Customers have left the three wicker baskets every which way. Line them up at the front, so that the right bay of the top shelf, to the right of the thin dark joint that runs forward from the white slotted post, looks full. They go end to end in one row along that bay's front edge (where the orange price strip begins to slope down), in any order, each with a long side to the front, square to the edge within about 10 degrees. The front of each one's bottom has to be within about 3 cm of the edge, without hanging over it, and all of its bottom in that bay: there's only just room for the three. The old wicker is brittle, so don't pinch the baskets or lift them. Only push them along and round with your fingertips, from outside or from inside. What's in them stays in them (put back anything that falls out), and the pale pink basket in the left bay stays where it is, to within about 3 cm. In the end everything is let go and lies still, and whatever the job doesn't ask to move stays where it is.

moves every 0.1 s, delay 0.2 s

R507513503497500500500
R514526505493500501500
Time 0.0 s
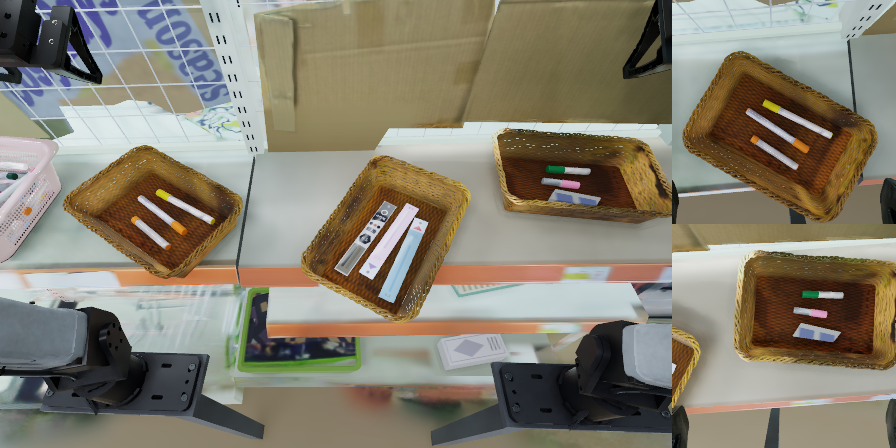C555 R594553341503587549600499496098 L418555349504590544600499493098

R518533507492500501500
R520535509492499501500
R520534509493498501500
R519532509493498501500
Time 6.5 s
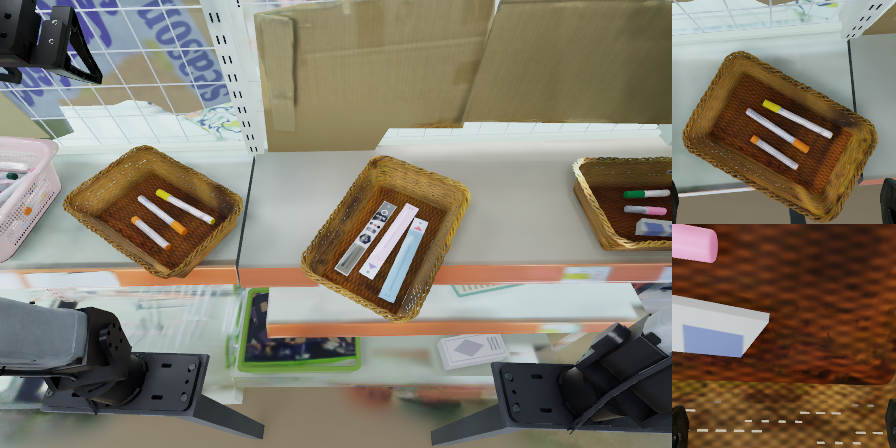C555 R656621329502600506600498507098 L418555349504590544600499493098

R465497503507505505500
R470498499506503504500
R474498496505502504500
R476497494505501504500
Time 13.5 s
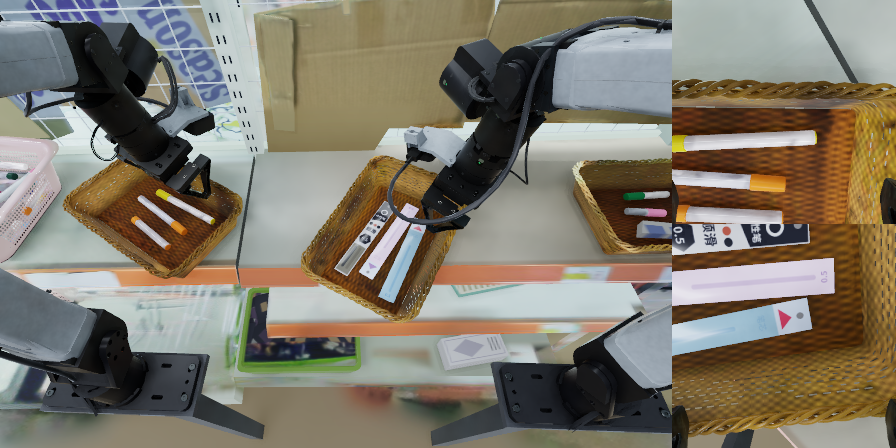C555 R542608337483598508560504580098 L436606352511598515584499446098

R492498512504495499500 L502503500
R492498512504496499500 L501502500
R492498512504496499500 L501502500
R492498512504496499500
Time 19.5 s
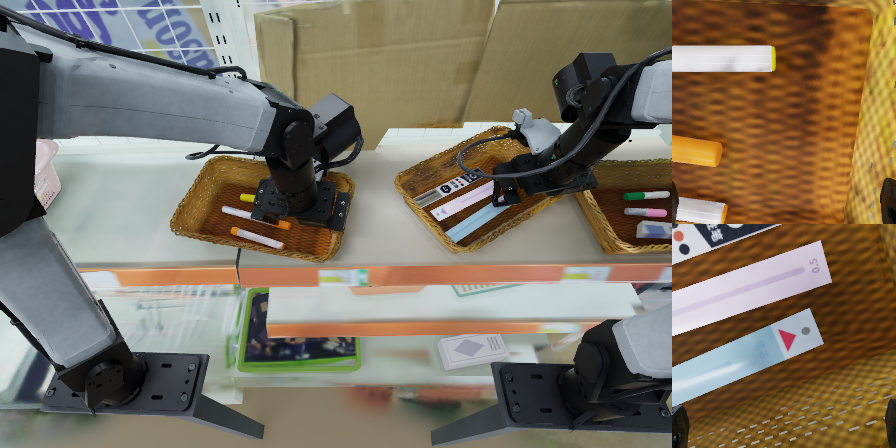C555 R580617348496597524598499520098 L487621340501599515598502483098

R502508454496515500500 L533493509503487498500
R500509450495516500500 L535492511503487499500
R499508457496514500500 L532493511503489498500
R501508471496511500500 L534494511503488498500
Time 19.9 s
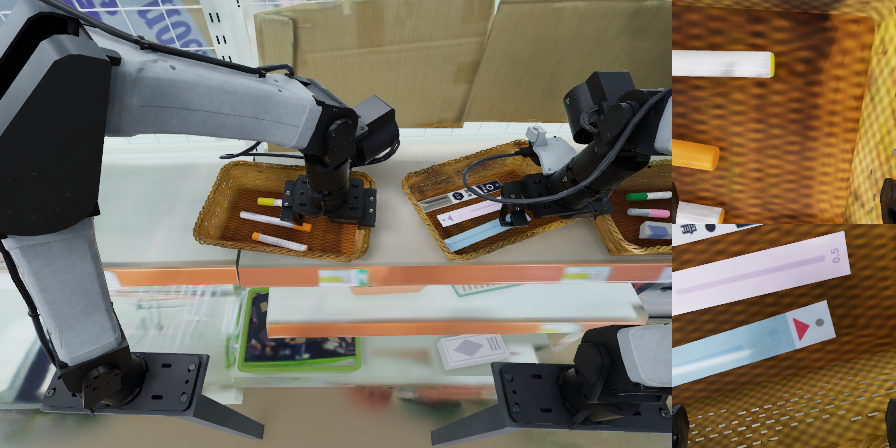C555 R580616336498597524599499511098 L498621340498599516600503492098

R502509482496508500500 L537493513502487498500
R502510484495506500500 L532494513503489498500
R502510484495504500500 L508495499503493498500
R502510484495504500500 L483494487502496498500
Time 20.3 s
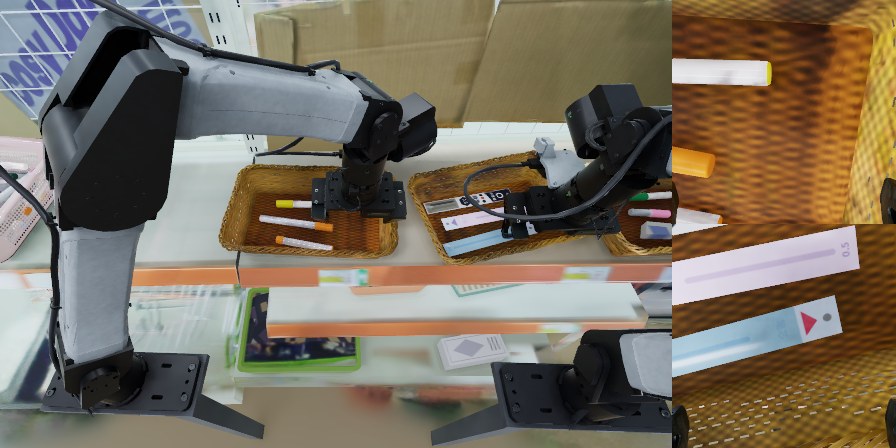C555 R580616331500597524600500503098 L509621342497599516600503500098

R502510484495503500500 L475492485502498499500
R502508487497503500500 L476483485503499498500
R501504492 L481479488504500496500
R501501496 L481482487504500496500
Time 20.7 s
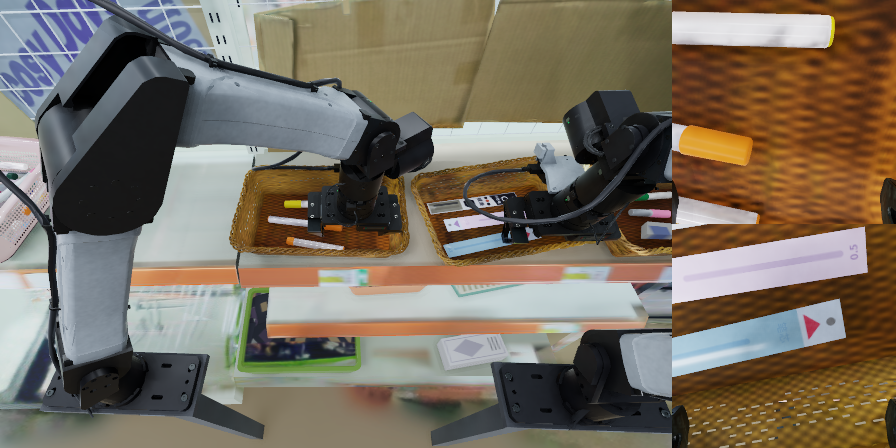C555 R580618328500598521600500501098 L504624337494599514600506502098

L485485490504501497500
L490487490503501497500
L495488491503501498500
L497488492503501498500
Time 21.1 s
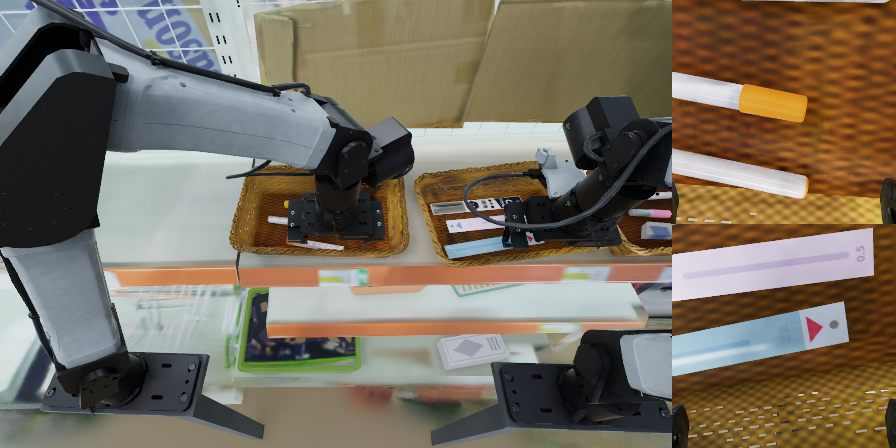C555 R580618327500598521600500500098 L498622333496599516600504502098

L498487493503500497500
L498487494503500497500
L498488494503499497500
L498489494503499498500
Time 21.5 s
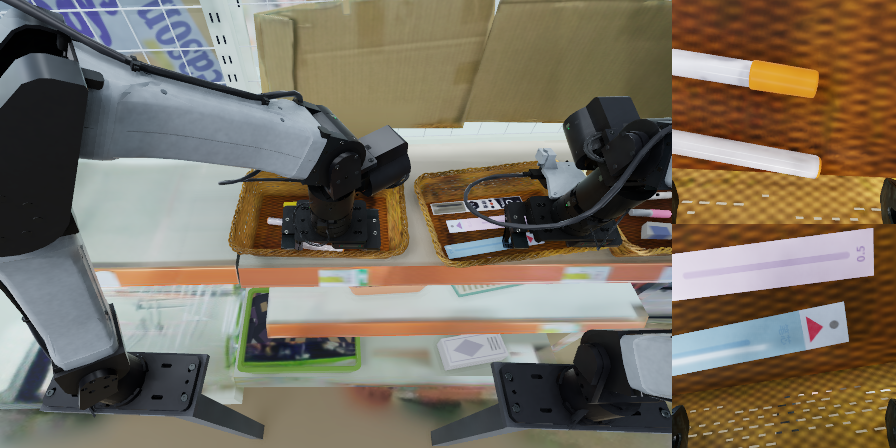C555 R580618327500598521600500500098 L496622329496599516600504499098

L498490495502499498500
L499490498502498498500
L500490500502498497500
L500490500502498497500
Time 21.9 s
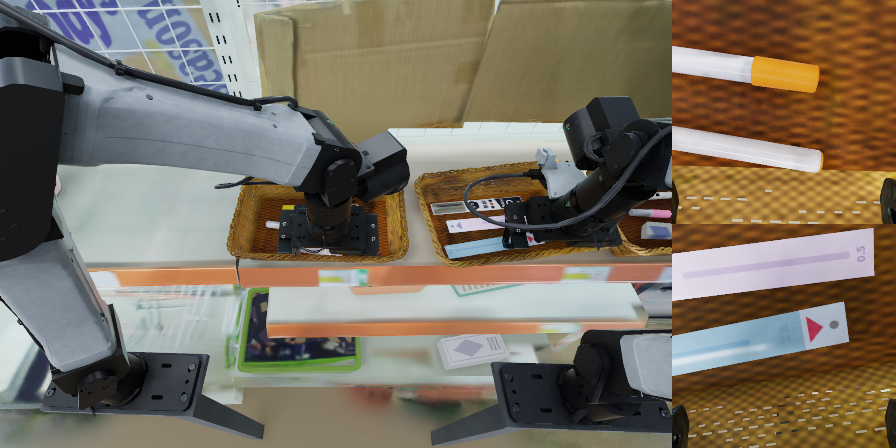C555 R580618327500598521600500500098 L496622327497599516600504497098

L500490500502498497500
L500490501502498497500
L501491501502498498500
L501494501
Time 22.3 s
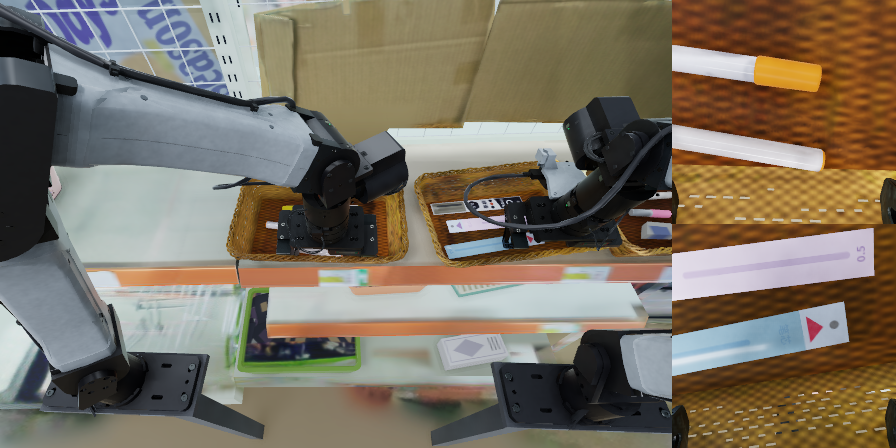C555 R580618327500598521600500500098 L495621327497599517600503498098

L500497501
L500498502
L500498502
L500498502
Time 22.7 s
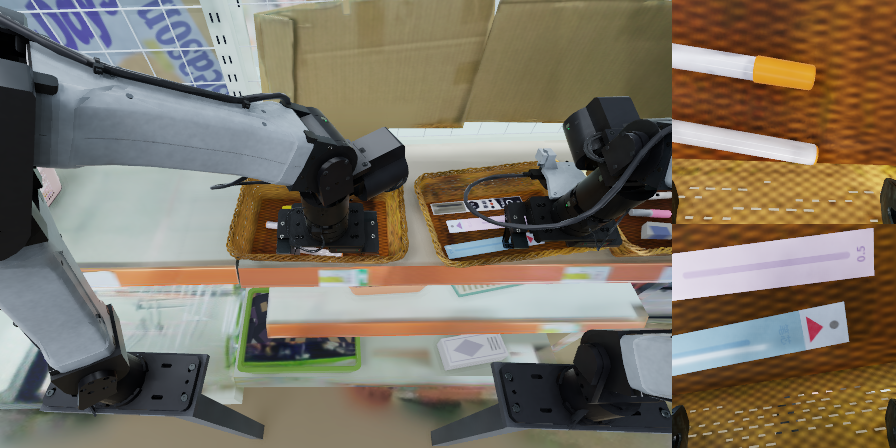C555 R580618327500598521600500500098 L496620326499598518600501499098

L500498502
L501498502
L501498502
L501498502
L502498501
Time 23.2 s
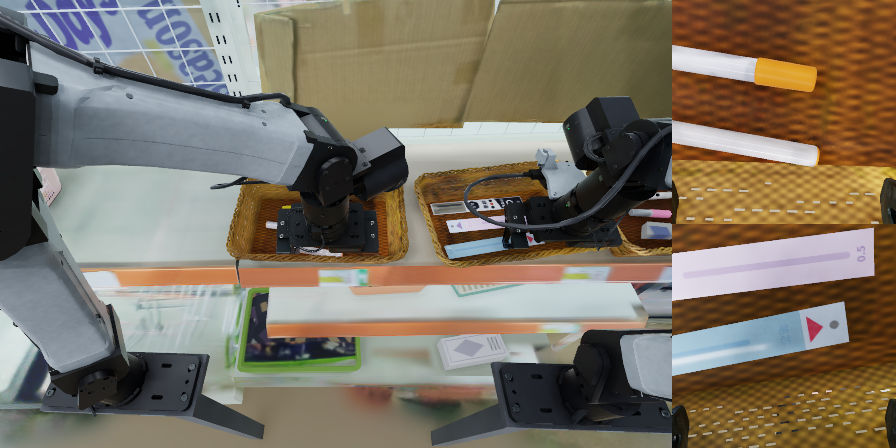C555 R580618327500598521600500500098 L496620327499598518600502499098

L502498501
L502498501
L502499501
L501499501
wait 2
R485500502500498500500 L503500514
R470500503500496500500 L506500528
R461500504500497501500 L507502536500502500500
R460500506500499501500 L503512538498503503500
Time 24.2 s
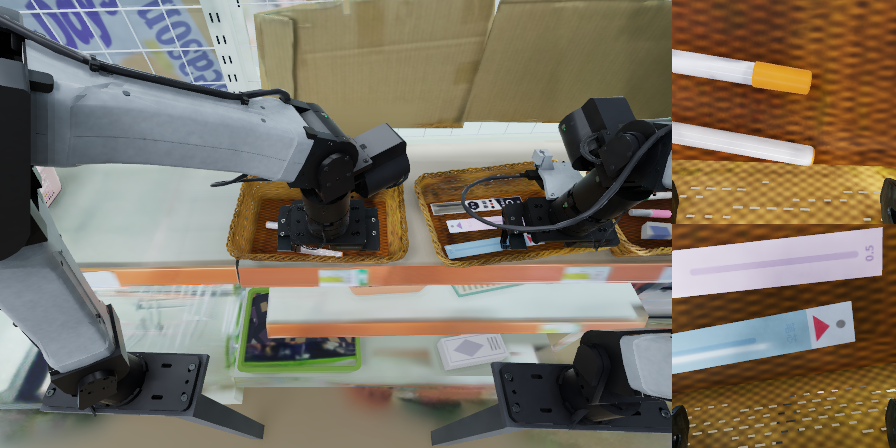C555 R577618326500598520600500503098 L497617329500598519600500500098

R459497510501501500500 L502517535496504505500
R457494515503501501500 L503517534496505505500
R457491519505505501500 L505515536496505503500
R456490520505507502500 L506515538496505503500
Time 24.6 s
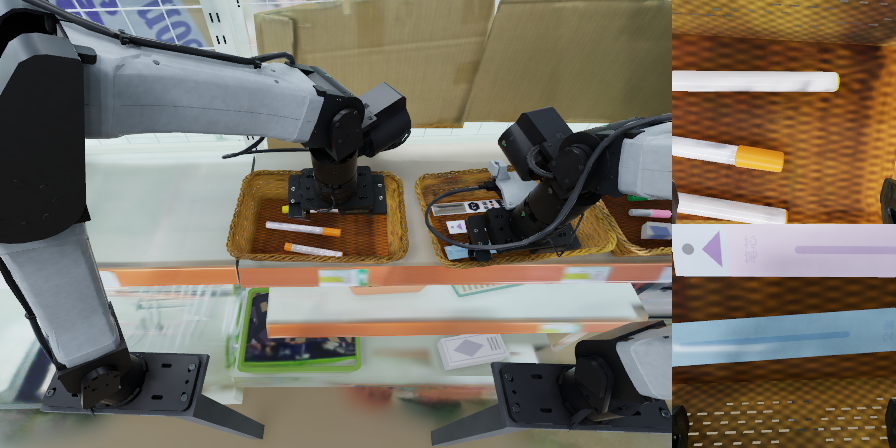C555 R564621324499599515599499512098 L500616342501598521600499501098

R459490520506509502500 L505516534496505503500
R474491533506508502500 L504518533495504502500
R488492545505507503500 L502519533495503502500
R494492547505505503500 L502519529495502502500
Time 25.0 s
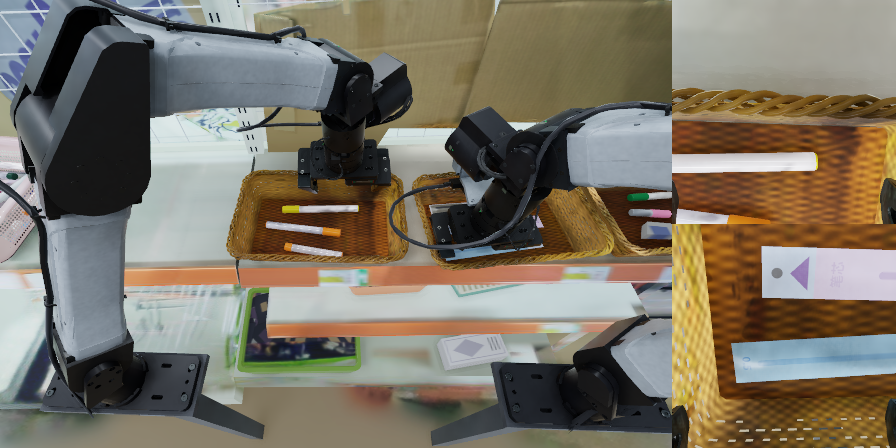C555 R553621326500599515599498511098 L503615356501597522600500500098

R498492550505502503500 L500520515494502502500
R498492553504500502500 L500521503494502502500
R497493549504499502500 L499522498494502502500
R497493548504498503500 L499522497494502502500
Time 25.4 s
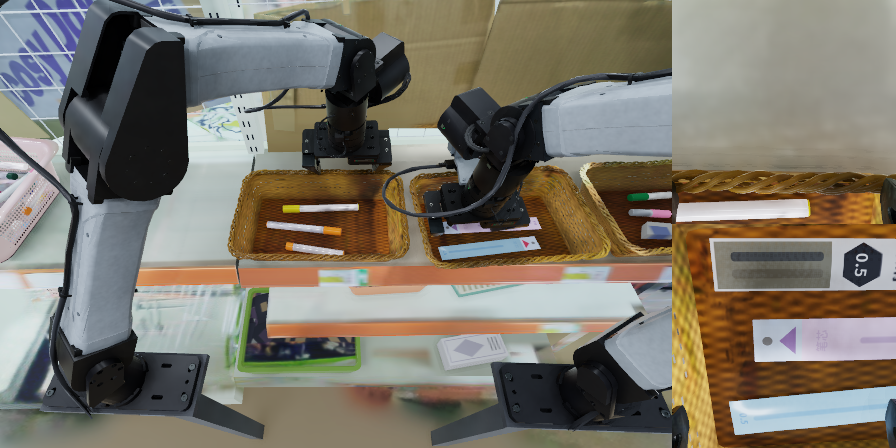C555 R553621337502599516600498505098 L504614365500597523600500500098

R498493546504498503500 L499522497494502502500
R498493545504498503500 L499522497494502502500
R496494535503498503500 L498521496495501502500
R496494531503499503500 L498520494495501502500
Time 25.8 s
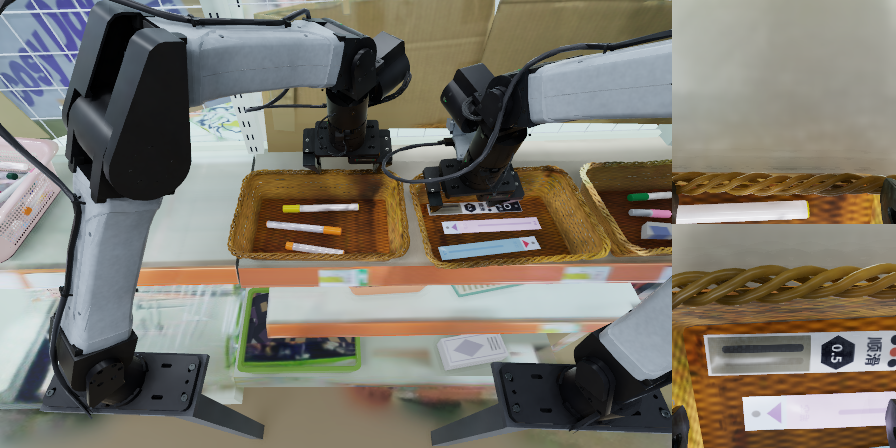C555 R555620349502599517600497505098 L504615366501597522600499499098

R497495528502500503500 L497517493495501502500
R498495527502501503500 L497515493496501502500
R497496524502501503500 L497512494497501502500
R497496522502501503500 L497506496
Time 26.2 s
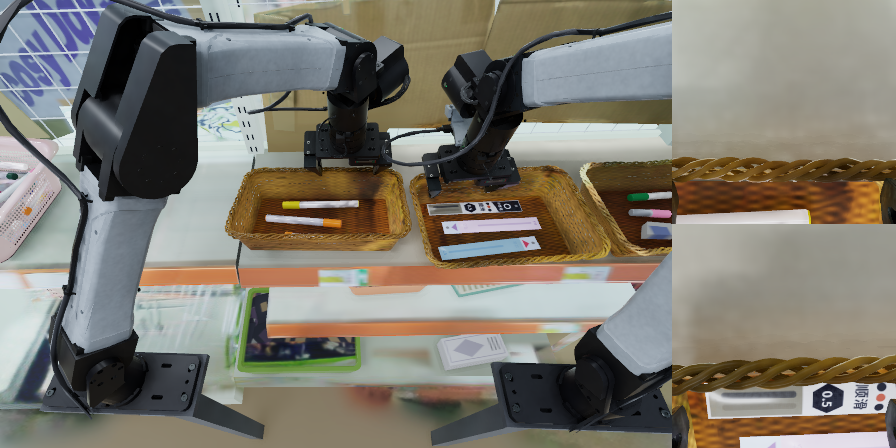C555 R555620356502598518600497505098 L504617366501598520600500499098

R497496521502501503500
R498495521502501503500 L501496501
R498495521502501503500 L501495501
R497495520502501503500 L501495501
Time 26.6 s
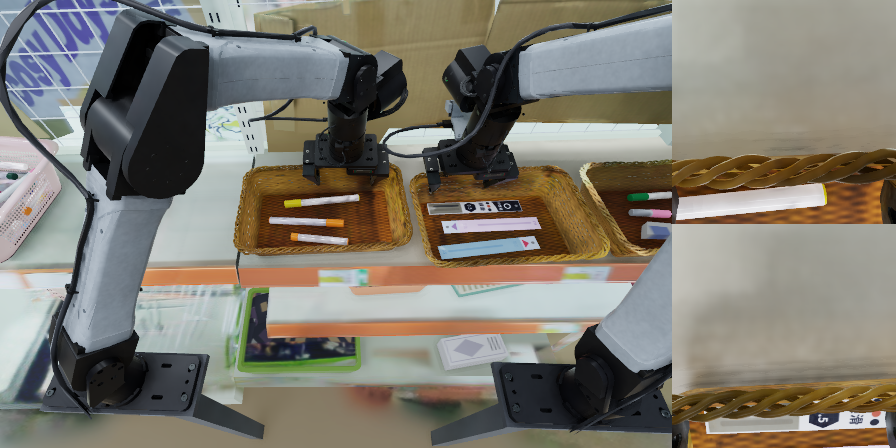C555 R556620359502598518600497505098 L503621364498599517600502498098

R496496517502501503500 L501495501
R496496515502501502500 L501494501
R496496514502501502500 L501494501
R496496514503500502500 L501494501
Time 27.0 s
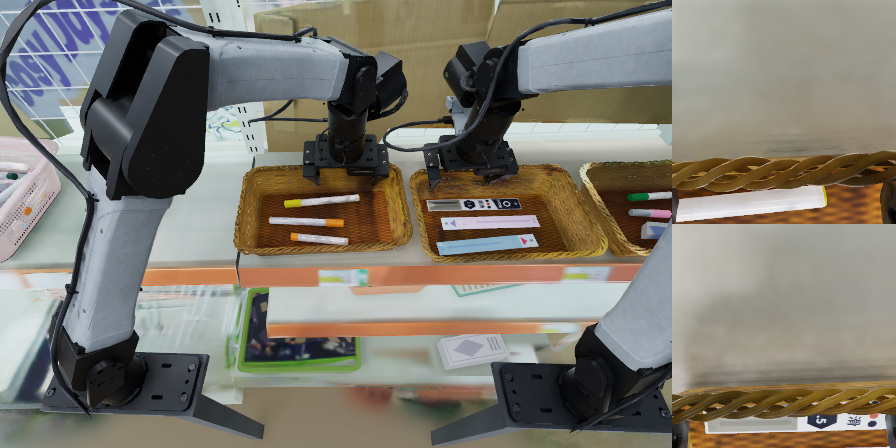C555 R556620361502598517600497504098 L503621364498599517600502498098

R496496514503500503500 L501495501
R496496513503500503500 L500495502
R497497511502500502500 L500495502
R497498508 L500495501
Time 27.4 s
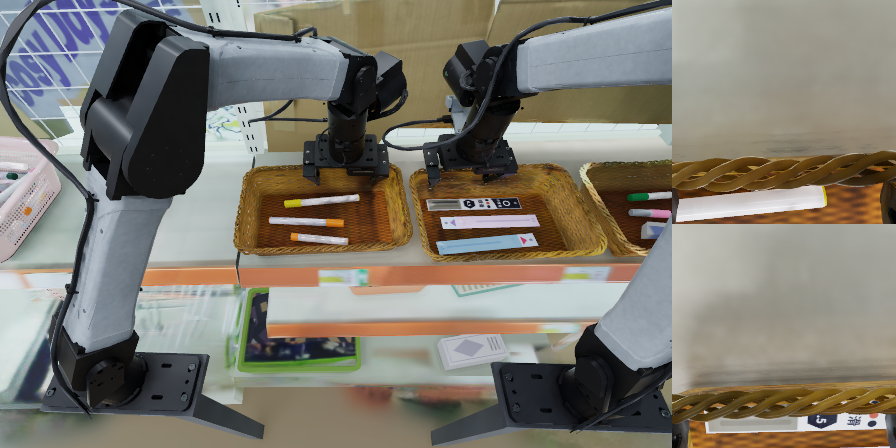C555 R556620362502598517600498504098 L503621364498599517600502498098

R498499505 L501495501
R499500503 L500496501
L500498501
hold
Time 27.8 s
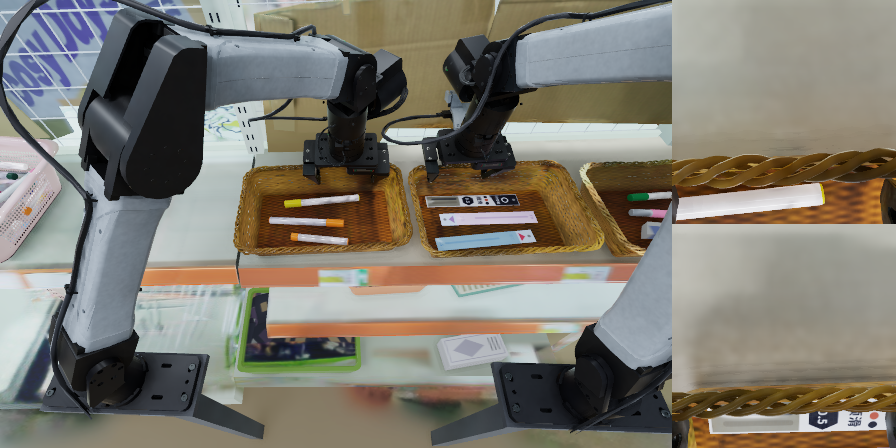C555 R556619364501598519600498504098 L503621364499598517600501498098

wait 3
R501498491 L501500485
R501496483 L503500470
R502495475 L502499461
R502480471 L506499457
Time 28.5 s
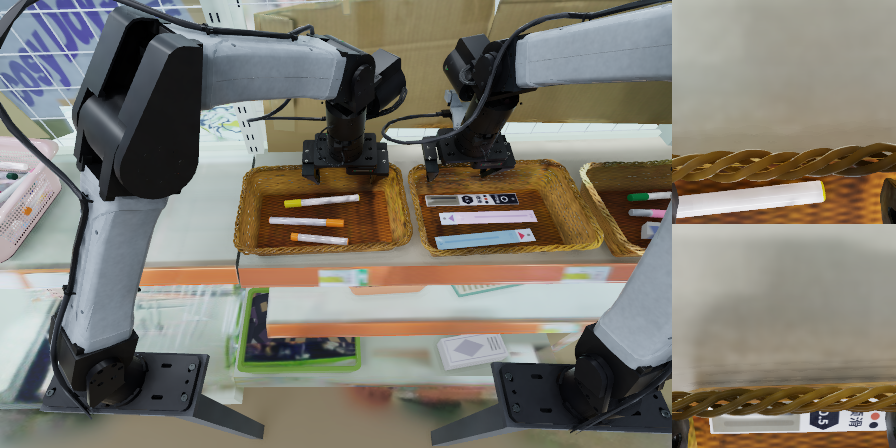C555 R555619364500598519600499504098 L503620363499598518600501498098

R501466474 L504500457500497500500
R501459476 L502502459500496501500
R498456478 L501503459500495501500
R495453480503501501500 L502503459500495501500
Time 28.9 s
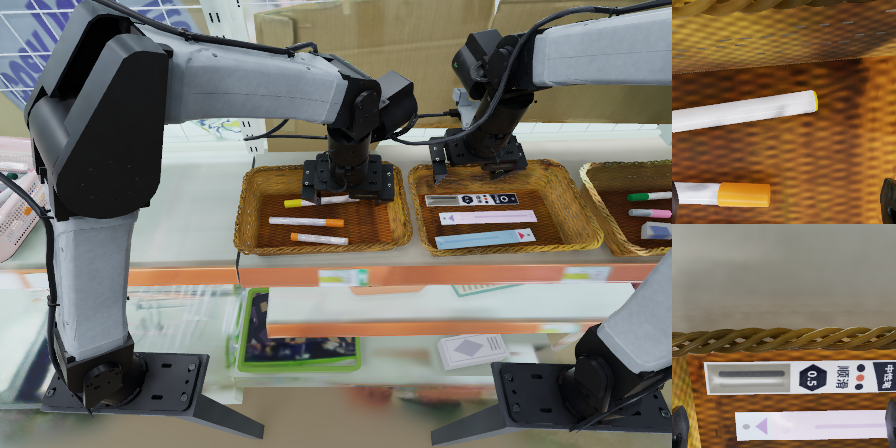C555 R557614358501598518600498504098 L504619348500598518600501495098

R494459483504501502500 L501503466500495500500
R495461479504501502500 L501502473500496500500
R497466474 L499503479500496500500
R497467474 L499503482500496501500
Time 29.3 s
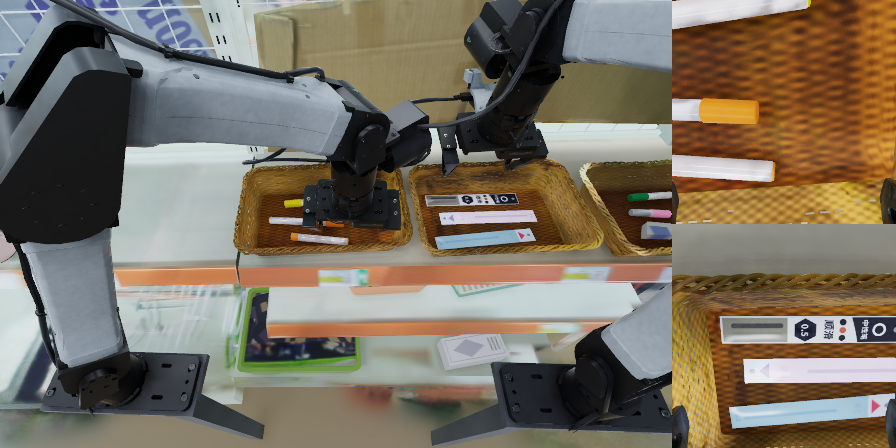C555 R557602353500598518600499504098 L505619336500598518600501496098

R496475483503502501500 L499504487500497501500
R497479484502502500500 L499504491500497501500
R498483482 L498504494500497501500
R498482482 L498504494
